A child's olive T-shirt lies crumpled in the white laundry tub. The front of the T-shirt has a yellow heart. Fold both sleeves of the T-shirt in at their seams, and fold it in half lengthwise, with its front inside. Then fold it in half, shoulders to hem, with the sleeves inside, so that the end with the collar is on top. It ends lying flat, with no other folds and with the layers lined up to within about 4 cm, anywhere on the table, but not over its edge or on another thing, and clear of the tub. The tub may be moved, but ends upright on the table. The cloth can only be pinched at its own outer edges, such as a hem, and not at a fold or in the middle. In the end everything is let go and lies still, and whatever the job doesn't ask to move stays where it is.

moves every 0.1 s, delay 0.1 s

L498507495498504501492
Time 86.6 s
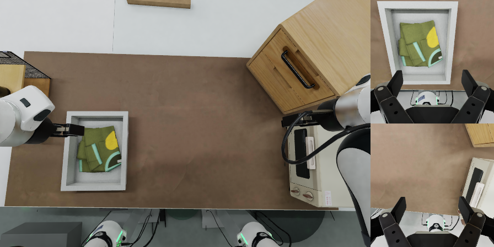C583 R588628269496600498600504506088e600583154 L415636263501600498600499500088e410581146

L496513490497507503492
L491530479493516506471
L487542469490523509478
L484553459487529511460
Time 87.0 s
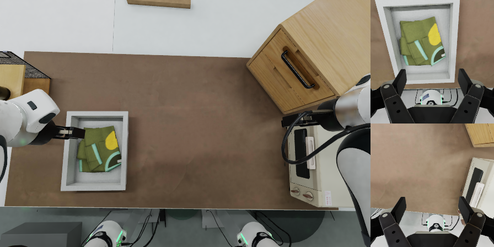C583 R588628269496600498600504506088e600583154 L414641261498600494600501492071e410581146

L484558453486533513471
L484562453487533512468
L484564455489532512483
L484566458490530510492
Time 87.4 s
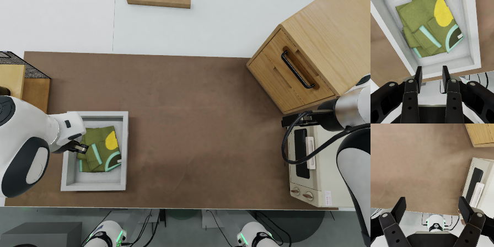C583 R588628269496600498600504506088e600583154 L409659250483597480592508463030e410581145

L485568461491528510500
L485569463492527509500
L486569464492527509500
L486566466492526508500
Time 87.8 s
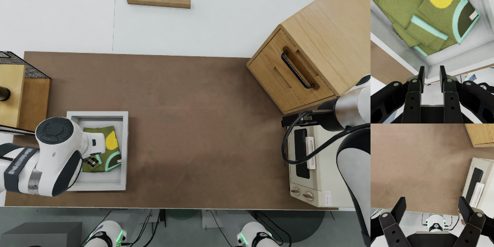C583 R588628269496600498600504506088e600583154 L405681240469592476579511439026e411581143

L487563468492525508500
L490550475494521506500
L493539482495517505500
L496522491498511503500
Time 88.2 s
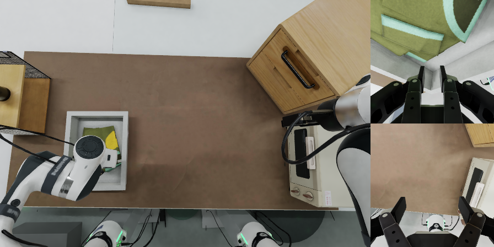C583 R588628269496600498600504506088e600583154 L401699230457587476563510423026e412581144

L498509497499508501500
L499501501500505500500
L499498503501504500500
L499498503501504501500
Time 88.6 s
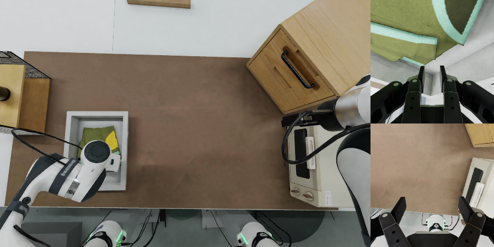C583 R588628269496600498600504506088e600583154 L400704228455586476559509420026e412581145

L499498503501504501500
L499498501
hold
hold
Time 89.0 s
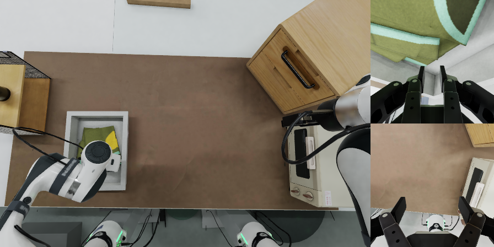C583 R588628269496600498600504506088e600583154 L400704229453586478557510418026e412581144

L500499498
L500499499
hold
hold
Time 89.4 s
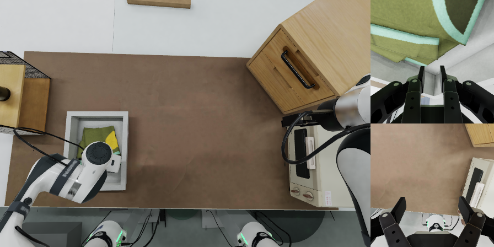C583 R588628269496600498600504506088e600583154 L400704229453586479556510418026e412581144

hold
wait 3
L499504500
L499507499
L498516499
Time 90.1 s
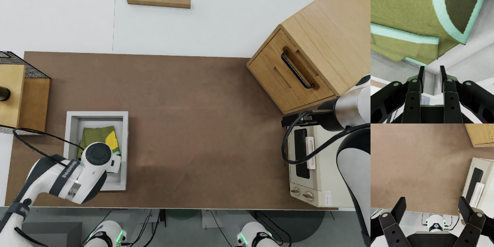C583 R588628269496600498600504506088e600583154 L400704229453586479556511418026e412581144

L497523499
L495530499
L495534499
L495531500499497500500
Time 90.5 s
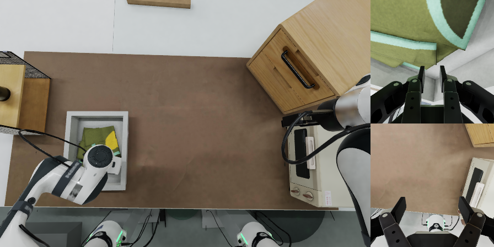C583 R588628269496600498600504506088e600583154 L400708228453586480554511417026e412581145

L496526501499497500500
L496517503500497500474
L497510504500497501474
L497506504500497501475
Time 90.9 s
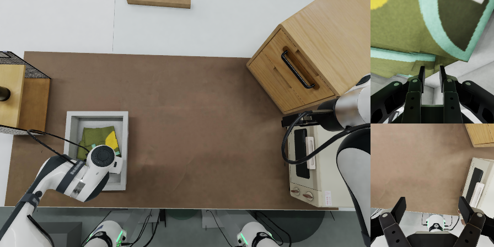C583 R588628269496600498600504506088e600583154 L399714227453586479554510417019e412582149

L498505503500497501488
L498505503500497501488
L498505503500497501488
L498505503
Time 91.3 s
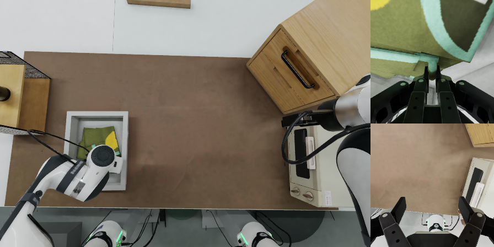C583 R588628269496600498600504506088e600583154 L399715227453586479555510417012e412582149

L499504504
L500503504
L501502503
L502502501
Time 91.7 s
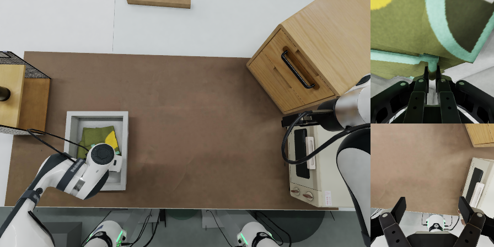C583 R588628269496600498600504506088e600583154 L398715228453586479557510418012e412582151

L502501499
L501501498
L501501498
L500500498
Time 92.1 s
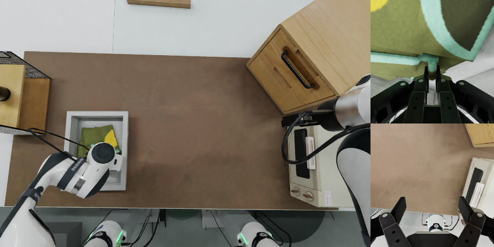C583 R588628269496600498600504506088e600583154 L398716229453586479557510418012e412582152

L500500498
L500500498
L500500498
L500500498
L500500498
L500500498
L500500498
L500500498
L500495498501499500490
L500490498
L500477498503496501490
L501464498504495502490
L501446498506492503490
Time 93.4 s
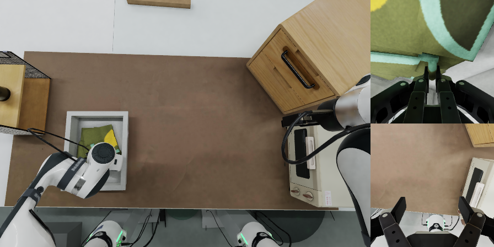C583 R588628269496600498600504506088e600583154 L398715229453586479558511419012e412582150

L503432499509490504490
L504422499513487505490
L505418497516484505490
L506420495520481506490
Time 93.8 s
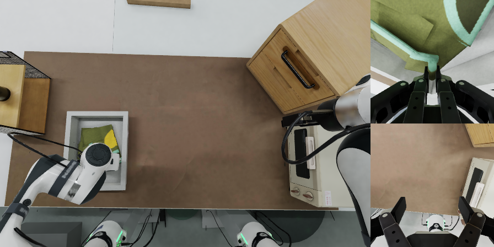C583 R588628269496600498600504506088e600583154 L398700229451585481565521427012e412581141

L507424494523479507490
L508431494527477508490
L508437493529475508490
L506441493531474509490
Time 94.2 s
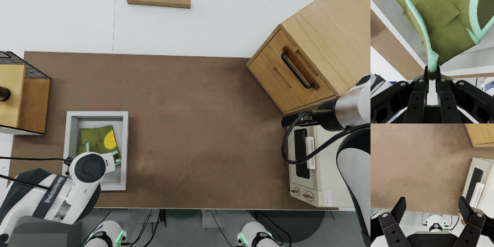C583 R588628269496600498600504506088e600583154 L400681230447584490575541449012e412581127

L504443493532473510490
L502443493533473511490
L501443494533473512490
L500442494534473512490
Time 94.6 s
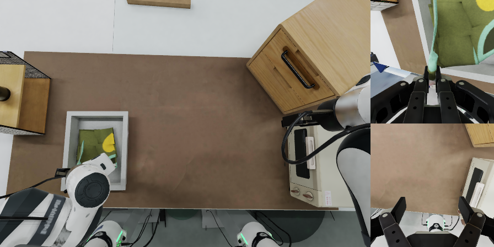C583 R588628269496600498600504506088e600583154 L402668229441581501580558486012e415583116

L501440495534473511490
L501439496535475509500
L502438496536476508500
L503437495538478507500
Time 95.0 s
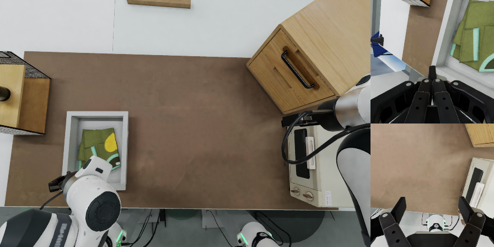C583 R588628269496600498600504506088e600583154 L404654229433573510573563528000e418586108

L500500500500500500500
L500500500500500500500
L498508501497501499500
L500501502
